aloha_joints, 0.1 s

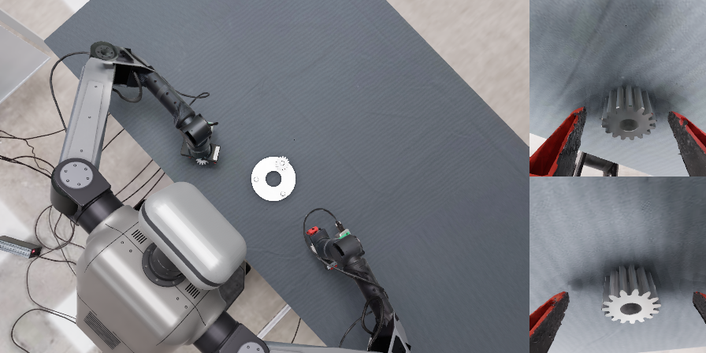R joints 11 124 -54 -18 -81 89, 264 -271 26, -21 5 -98, -29 -96 1, 99. L joints -6 137 -44 27 84 -126, 211 171 25, -18 -11 -98, 56 -83 -1, 69. Camera 267 -36 1303, 3 3 -100, 71 -70 1
[-0.109, 2.385, -0.769, 0.468, 1.474, -2.197, 0.70, 0.191, 2.164, -0.935, -0.308, -1.412, 1.557, 0.99]

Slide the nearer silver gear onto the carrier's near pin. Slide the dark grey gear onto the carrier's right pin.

[-0.109, 2.385, -0.770, 0.468, 1.474, -2.197, 0.66, 0.195, 2.164, -0.936, -0.310, -1.411, 1.549, 0.96]
